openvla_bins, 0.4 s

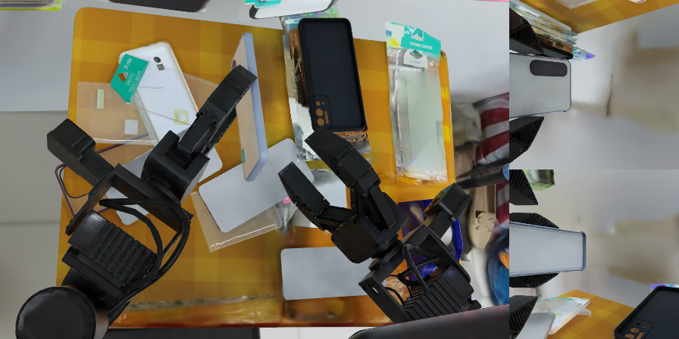R 43 -30 791, -67 -73 11, -26 37 89, 99. L -18 -97 800, 53 -72 45, 25 -37 -89, 75. Camera 903, 27 -20 -94

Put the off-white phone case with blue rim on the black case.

106 108 131 128 128 128 245 128 128 128 128 128 127 159
